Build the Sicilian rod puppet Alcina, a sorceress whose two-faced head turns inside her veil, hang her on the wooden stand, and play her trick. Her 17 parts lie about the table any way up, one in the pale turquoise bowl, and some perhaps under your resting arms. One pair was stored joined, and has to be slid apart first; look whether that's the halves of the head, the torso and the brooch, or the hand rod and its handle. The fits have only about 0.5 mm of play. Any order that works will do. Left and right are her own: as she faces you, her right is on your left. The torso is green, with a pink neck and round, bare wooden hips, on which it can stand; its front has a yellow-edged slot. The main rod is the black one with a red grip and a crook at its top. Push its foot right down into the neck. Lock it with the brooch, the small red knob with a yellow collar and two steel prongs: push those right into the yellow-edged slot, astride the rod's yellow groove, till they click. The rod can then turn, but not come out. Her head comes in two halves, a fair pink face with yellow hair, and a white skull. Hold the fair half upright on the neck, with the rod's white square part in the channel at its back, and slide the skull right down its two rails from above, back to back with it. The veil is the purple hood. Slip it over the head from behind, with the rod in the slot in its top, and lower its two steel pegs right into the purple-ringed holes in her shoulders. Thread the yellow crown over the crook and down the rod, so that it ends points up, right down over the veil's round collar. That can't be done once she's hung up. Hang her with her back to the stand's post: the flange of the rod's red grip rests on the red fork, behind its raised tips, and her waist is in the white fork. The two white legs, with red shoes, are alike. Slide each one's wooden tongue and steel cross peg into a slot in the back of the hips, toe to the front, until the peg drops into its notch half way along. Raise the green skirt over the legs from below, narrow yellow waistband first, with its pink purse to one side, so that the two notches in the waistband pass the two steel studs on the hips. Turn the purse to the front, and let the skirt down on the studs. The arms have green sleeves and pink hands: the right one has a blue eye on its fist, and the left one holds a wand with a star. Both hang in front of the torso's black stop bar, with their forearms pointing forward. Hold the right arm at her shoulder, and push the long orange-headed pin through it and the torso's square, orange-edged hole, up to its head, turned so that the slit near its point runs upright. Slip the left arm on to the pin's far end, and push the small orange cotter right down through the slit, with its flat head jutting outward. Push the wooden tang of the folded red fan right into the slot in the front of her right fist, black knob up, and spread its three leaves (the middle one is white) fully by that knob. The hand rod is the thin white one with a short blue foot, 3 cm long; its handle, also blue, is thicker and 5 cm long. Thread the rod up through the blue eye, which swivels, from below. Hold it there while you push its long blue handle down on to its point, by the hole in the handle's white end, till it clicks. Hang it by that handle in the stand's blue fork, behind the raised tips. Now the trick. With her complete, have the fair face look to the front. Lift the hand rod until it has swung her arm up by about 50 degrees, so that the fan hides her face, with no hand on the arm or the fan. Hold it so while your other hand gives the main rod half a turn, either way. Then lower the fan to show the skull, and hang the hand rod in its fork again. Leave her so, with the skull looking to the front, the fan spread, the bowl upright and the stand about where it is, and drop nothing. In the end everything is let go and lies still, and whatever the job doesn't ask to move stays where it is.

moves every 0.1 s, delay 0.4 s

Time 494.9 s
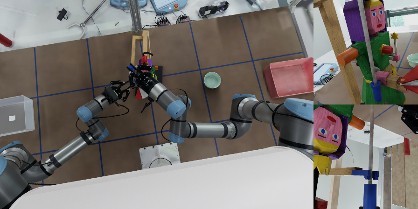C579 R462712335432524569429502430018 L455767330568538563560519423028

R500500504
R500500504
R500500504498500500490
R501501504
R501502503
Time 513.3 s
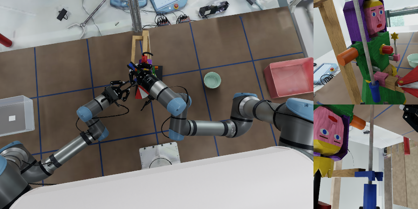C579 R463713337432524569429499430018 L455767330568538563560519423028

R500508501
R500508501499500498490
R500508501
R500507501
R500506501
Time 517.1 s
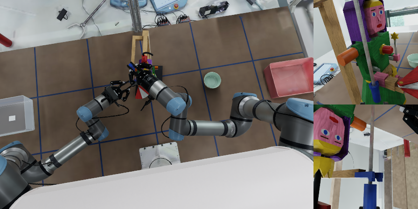C579 R462713337432526569429500430018 L455767330568538563560519423028

R501506501
R500506501
R500506501
R500506501
R500506501
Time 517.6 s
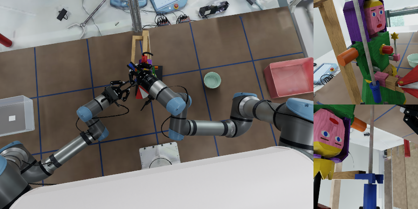C579 R462714338432526569429500430018 L455767330568538563560519423028

R501505500
R501504500
R501503500
R501503500
R500502500
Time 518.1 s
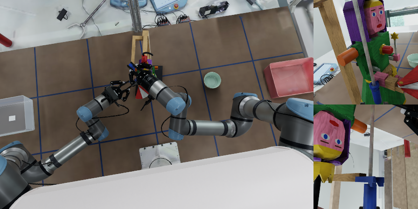C579 R462715338432526569429500430018 L455767330568538563560519423028

R500502500
R500502500
R500500500
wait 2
R500499500
R500498500
R500497500
R500496499
R500495499
R500494499
R499494500
R499494500
R499494500
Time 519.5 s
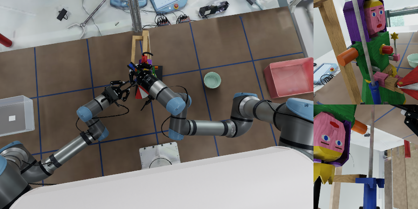C579 R462715338433527569429500430018 L455767330568538563560519423028

R499494500
R500494500
R500494500
R500495500
R500496500
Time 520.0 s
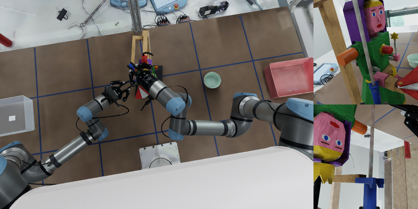C579 R462715338433527569429501430018 L455767330568538563560519423028

hold
hold
hold
hold
hold
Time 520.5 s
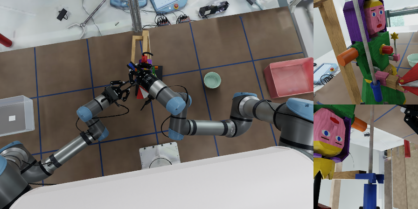C579 R462713338432527569429500430018 L455767330568538563560519423028

R500502500
R500503500
R500504500
R500505500
R500505500
R500507500
R500507500
R500508500
R500509500
R500508500
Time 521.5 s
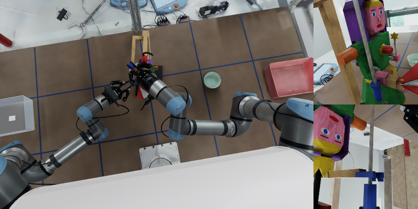C579 R462713338432526569429500430018 L455767330568538563560519423028

R500508500
R500508500
R500507500
R500506500
R500506500
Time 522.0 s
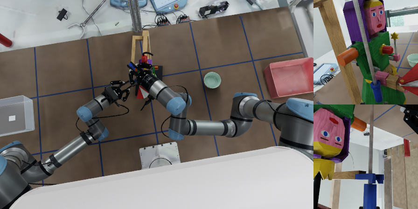C579 R462714338432526569429500430018 L455767330568538563560519423028

R500505500
R500505500
R500504500
R500502500
hold
R500500500
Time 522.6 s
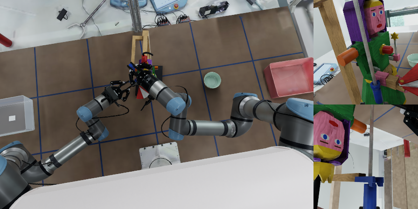C579 R462715338432526569429500430018 L455767330568538563560519423028

hold
R500499500
R500498500
R500497500
R500496499
R501495499
R501494499
R501493499
R500493499
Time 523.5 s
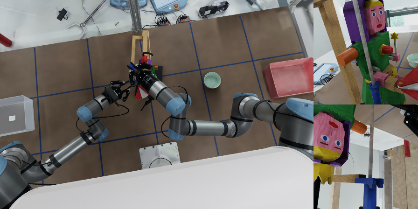C579 R462715338432526569429500430018 L455767330568538563560519423028

R500493500
R500493500
R500493500
R500493500
R500493500500500502514
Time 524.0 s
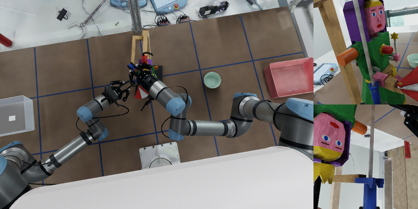C579 R462715338433527569429501430018 L455767330568538563560519423028

R500494500500500501514
R500496500500500501514
R500498500500500501514
R500500500500500500510
hold
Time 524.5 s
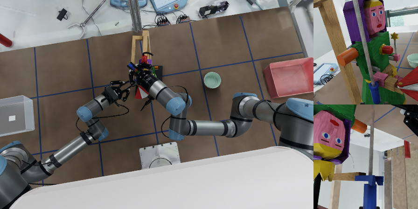C579 R462714338433527569429501430018 L455767330568538563560519423028

hold
hold
hold
hold
hold
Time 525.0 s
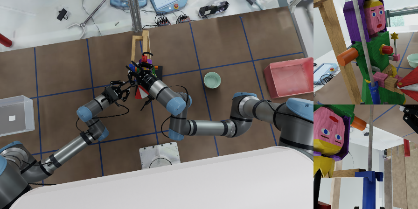C579 R462713338432526569429500430032 L455767330568538563560519423028

hold
R506499494
R511496489
R521492479
R528489471
R524490475
R518493481
R511496489
R506498494
R503499497
R501499498
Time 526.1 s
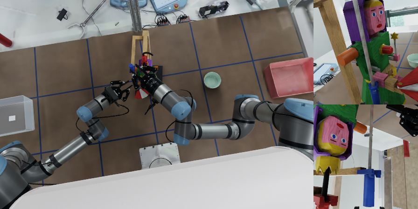C579 R468711332433527569429500430031 L455767330568538563560519423028

hold
hold
hold
hold
hold
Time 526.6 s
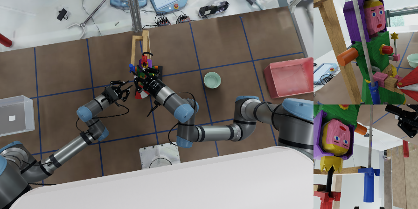C579 R470710330432527569429500430031 L455767330568538563560519423028

R493489506501498495500 L500489500506503506500
R487478512503497489500 L500477500511506511500
R476462524504494477500 L499460498520512520500
R467450535506491466500 L496446497527516528500
R465445545504488455500 L495437496532520534500
R466445552503486448500 L493431494536523538500
R477447553499485445500 L492430493538524540500
R487449552495485445500 L491430492540525542500
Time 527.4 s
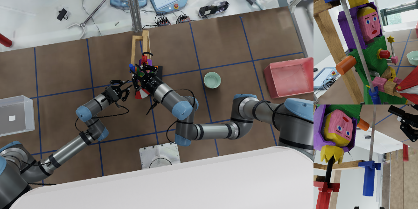C579 R467706332433531568431508428031 L456762330568539563555531422028

R499451545490486447500 L491432491540526542500
R509453539486486450500 L491433491540527543500
R519459528482487454500 L491436491540527543500
R527465519478488458500 L491437490540527542500
R533476506474489463500 L491439490540528542500
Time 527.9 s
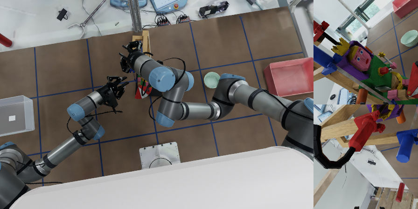C579 R458692346446558561452538421031 L454745329567541562521569431028

R538485495470490467500 L491441490540528542500
R540497479467492474500 L492444490540529542500
R541507466464494479500 L493447490540529542500
R536520463469497486500 L494451491539529542500
R531530464474499491500 L495455492539529542500
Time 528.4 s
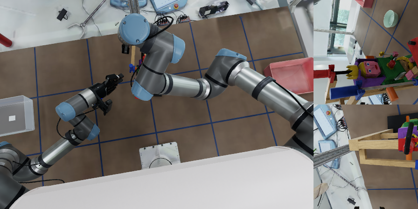C579 R463681355479589540488538408031 L451724326565545562465589472028

R521526474482500495500 L497460493539529542500
R514520485489500497500 L499465495539530542500
R509512492494500499500 L503475499538530542500
R504506496 L507484503538530542500
R502503498 L514500510532525535500
